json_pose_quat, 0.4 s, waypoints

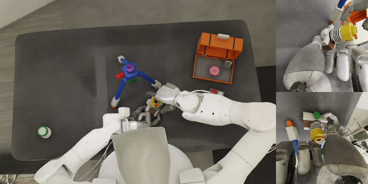R 380 -89 83, -2 23 -97, -89 -44 -9, 72, tips -57 -56 199, -55 -139 198, -23 -77 97, -4 -81 91, 15 -88 82. L 360 -60 27, 76 -56 -31, -59 -81 2, 59, tips -51 65 200, -50 137 199, -21 75 100, -1 76 94, 18 83 84. Camera 75 26 1538, 24 -2 -97, -10 -100 0
{"right": {"position": [0.380, -0.089, 0.083], "rotation": [0.093, -0.846, 0.520, 0.066], "gripper": 0.072, "thumb": [-0.057, -0.056, 0.199], "index": [-0.055, -0.139, 0.198], "middle": [-0.023, -0.077, 0.097], "ring": [-0.004, -0.081, 0.091], "little": [0.015, -0.088, 0.082]}, "left": {"position": [0.360, -0.060, 0.027], "rotation": [0.190, 0.772, -0.245, 0.555], "gripper": 0.059, "thumb": [-0.051, 0.065, 0.200], "index": [-0.050, 0.137, 0.199], "middle": [-0.021, 0.075, 0.100], "ring": [-0.001, 0.076, 0.094], "little": [0.018, 0.083, 0.084]}}

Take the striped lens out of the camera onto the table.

{"right": {"position": [0.375, -0.090, 0.069], "rotation": [0.129, -0.696, 0.696, 0.119], "gripper": 0.074}, "left": {"rotation": [0.190, 0.773, -0.246, 0.554], "gripper": 0.043, "thumb": [-0.051, 0.064, 0.200], "index": [-0.050, 0.136, 0.200]}}
